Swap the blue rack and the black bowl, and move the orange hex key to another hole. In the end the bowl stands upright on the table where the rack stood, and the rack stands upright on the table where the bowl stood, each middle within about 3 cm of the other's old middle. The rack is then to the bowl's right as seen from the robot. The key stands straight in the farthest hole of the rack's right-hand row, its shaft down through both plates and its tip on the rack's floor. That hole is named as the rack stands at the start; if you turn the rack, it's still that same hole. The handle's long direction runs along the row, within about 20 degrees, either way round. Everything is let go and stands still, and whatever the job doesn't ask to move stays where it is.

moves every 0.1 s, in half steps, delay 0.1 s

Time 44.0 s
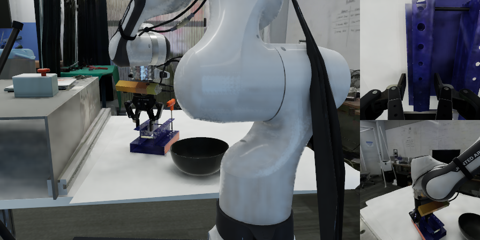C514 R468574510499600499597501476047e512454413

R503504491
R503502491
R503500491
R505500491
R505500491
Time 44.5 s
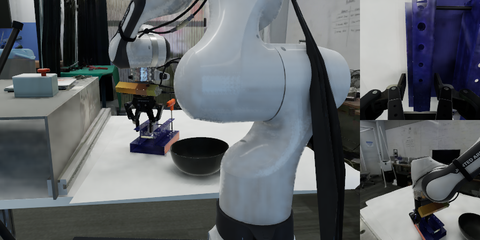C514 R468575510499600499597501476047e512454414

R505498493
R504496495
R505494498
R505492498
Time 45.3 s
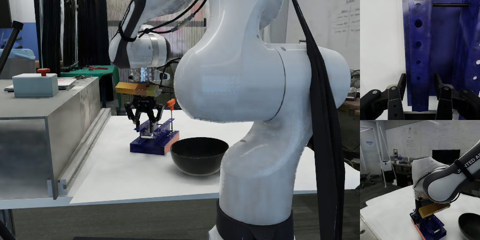C514 R468575509500600500597500475047e512453413

hold
hold
hold
R499502502500502500460
R499500502500502500460
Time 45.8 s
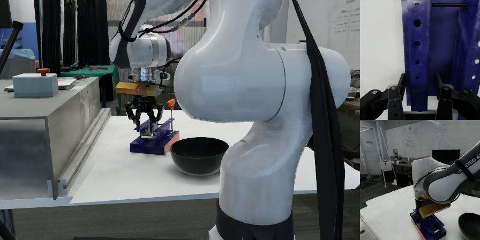C514 R469575509500600500597500475045e512453413

R499500502500502500460
R499500502500500500468
R500502500500500500476
R500502500500500500476
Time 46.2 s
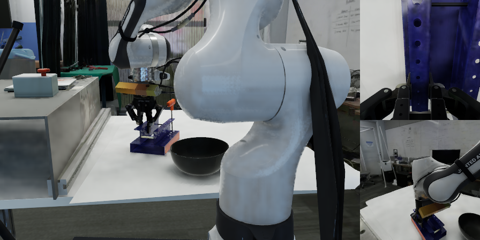C514 R469575509500600500597500475025e512453413

R500502500500500500476
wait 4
R500490500
R500480500
R508460503499500496490
R516440504498500493490
R544434508498500495490
R569432515
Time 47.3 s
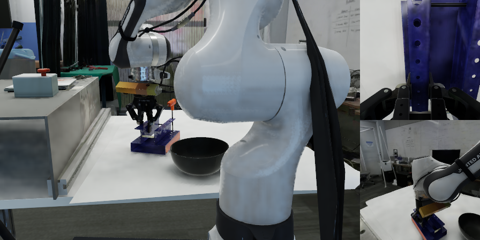C514 R470574509501600499597498474025e513453412

R571440515
R583452513
R588464511
R593470506497494501490
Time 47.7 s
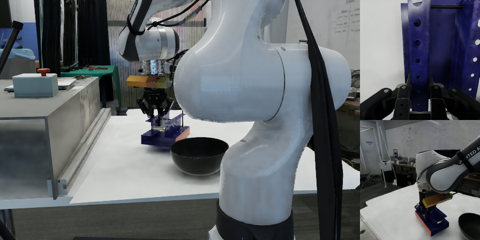C514 R480569512503600500596497472025e515451411

R570470502497494501490
R570470500497494503490
R573468499499494504490
R584468498499494504490
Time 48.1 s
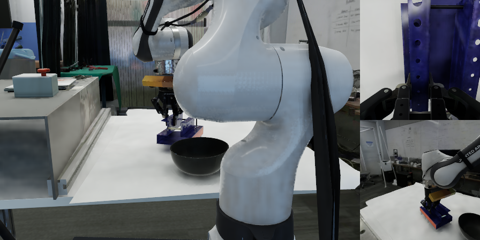C514 R493569513505600499596495472024e519450411

R566468499499496504490
R570468496500496506490
R572468494500494506490
R581468493500494506490
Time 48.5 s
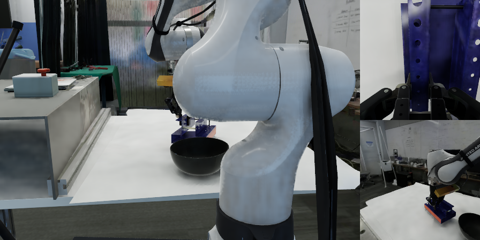C514 R505569514506600498596494472024e522449410

R562468495502494507490
R564470493502496507490
R565470492504496508490
R569470491503496510490
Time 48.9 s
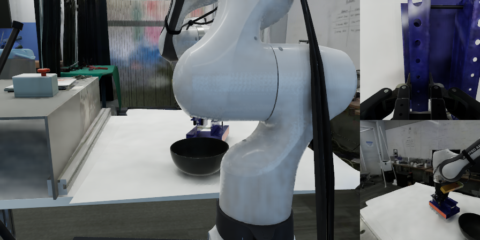C514 R517569513507600497596493473024e526448409

R578470490503496510490
R585470488504496508490
R565470492504496508490
R554480492504494508490
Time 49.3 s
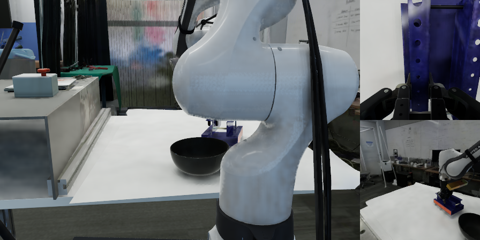C514 R530569511506600497596493472024e529447408

R543488494504494508490
R530490498504494508490
R516498502504496508490
R504502506504496508490
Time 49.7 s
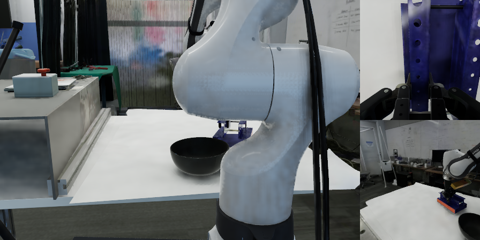C514 R538571509506600497596493473024e531447408

R497506509504496508490
R494502511504496508490
R495502513504496508490
R495504515504496508490
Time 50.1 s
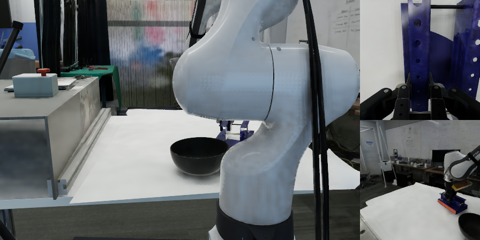C514 R539573508506600497596493473024e531447408

R495508513504496508490
R495508513504496508490
R496510511502496507490
R496508511502496507490
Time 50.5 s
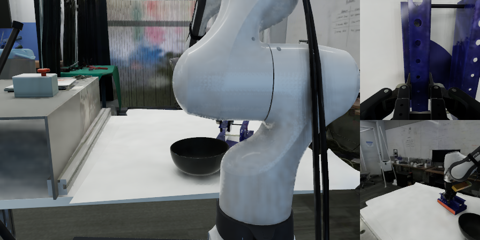C514 R539574509506600498596494473025e531447408

R496508511502496507490
R496508511502496507490
R497508509502496507490
R497506509501496509490
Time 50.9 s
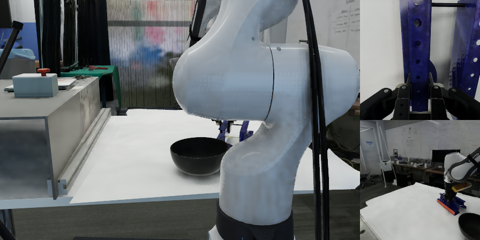C514 R539575509506600498596494473024e531447409

R497506509501496509490
R497506509502496507490
R497506509500496506490
R497506509500496506490
R497506509500496506490
R497506509500496506490
R497508509
R497508509
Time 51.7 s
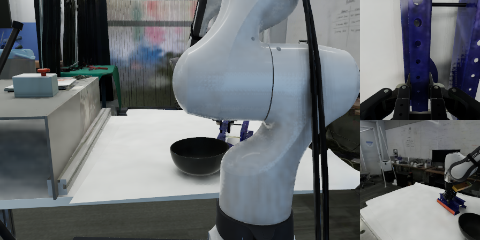C514 R539575509504600499597496474025e532447409

R495506507500500500522
R497506503500500500522
R497506501500502500522
R498502499500502500513
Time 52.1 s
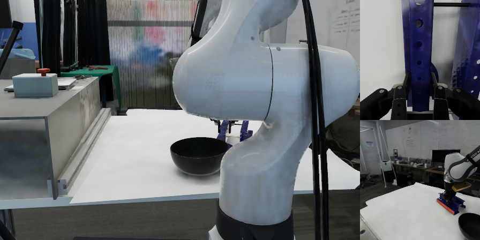C514 R538576510503600499597497475038e532448410

R501494498
R503488499
R501488498
R501490496
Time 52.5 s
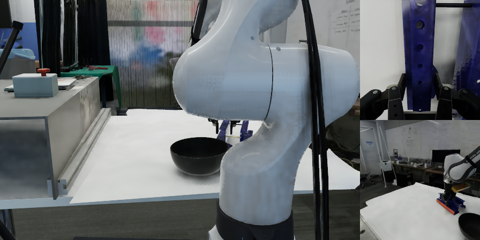C514 R538577511502600499597497475046e532449410

R500492494
R499494491
R499494491
R499494491
R499468491
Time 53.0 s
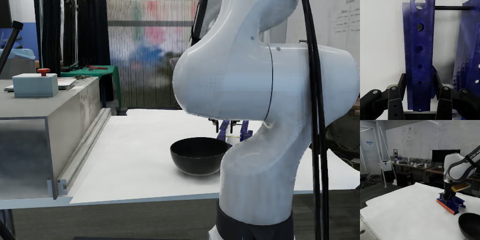C514 R539576511502600500597498475046e532448410

R497442490
R495408473
R493386459
R491408431501500504500
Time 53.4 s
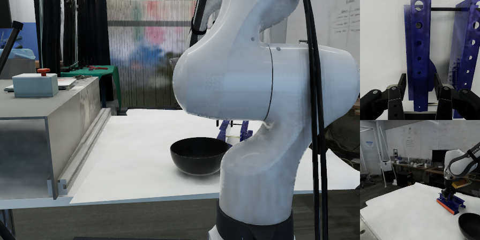C514 R539570511502600499597497475046e532446407

R489440407501500509500
R490474392500500511500
R493494385500498511500
R494500387503496510500
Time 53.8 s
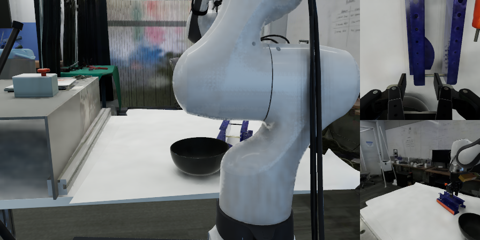C514 R537558500499600499596501473046e532438394

R494500394507496511500
R494498394507496509500
R496496394509496510500
R495494396509496510500
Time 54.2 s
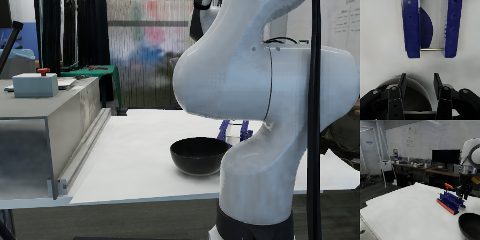C514 R536558484494600499596506472046e532434382

R495494396509496510500
R497496397509496510500
R499496402509496510500
R502496430510496508500
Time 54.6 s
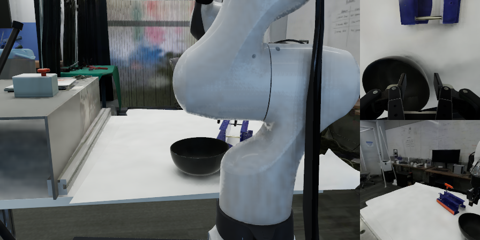C514 R534558469489599500595511472046e531431368

R502502441511496506500
R503508452511496506500
R502512454509496505500
R502512460509498505500
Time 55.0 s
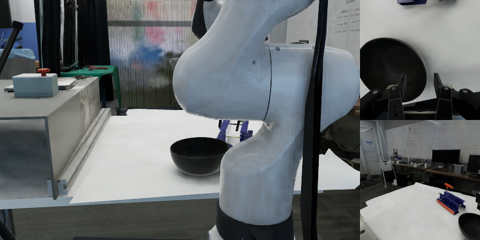C514 R534559459485599501595514473046e531431359

R502508471507498505500
R504510484508496503500
R503510492508496503500
R503514497506496500500
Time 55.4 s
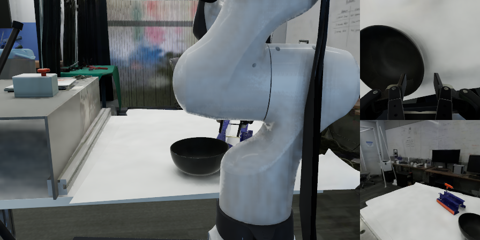C514 R533561454484599502595516473046e531431354

R503516499506496500500
R503518499506496500500
R502518501506496502500
R503514503506496502500
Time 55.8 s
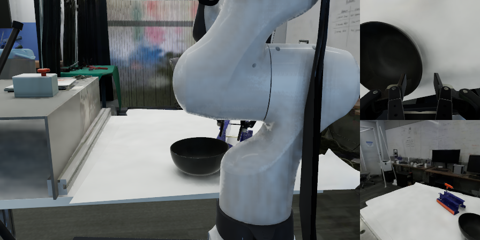C514 R533563452484599503595516473046e531431354

R502508507506496502500
R503506510
R502504511
R502504511
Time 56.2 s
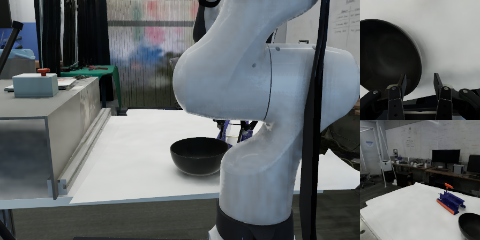C514 R533564452483599503595517473046e531431354

R502504511
R501504509
R500504506
R499504504
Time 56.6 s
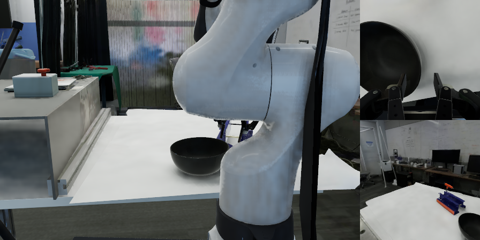C514 R534564453483598505595518474046e531431354

R499504502
hold
hold
hold
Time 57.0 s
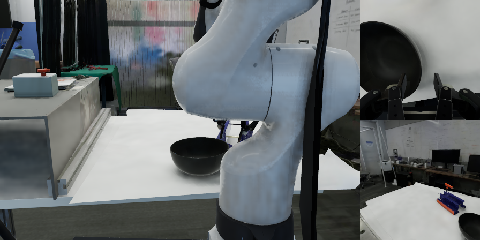C514 R534564453483598505595518475046e531431355

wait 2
R497514503
R492528504
R492530504
R492536499
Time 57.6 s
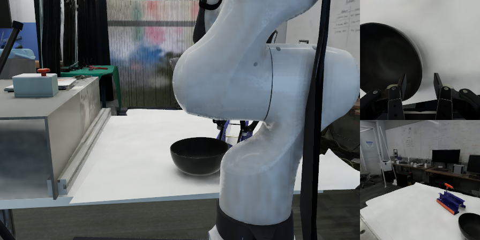C514 R533566453483598505595518475046e532431357

R494534500
R494532500
R496526499
R496524499
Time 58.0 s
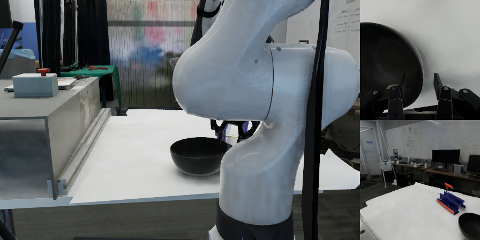C514 R532571454483598505595518475046e532431362

R496522499
R496522499
R494522498
R497516497
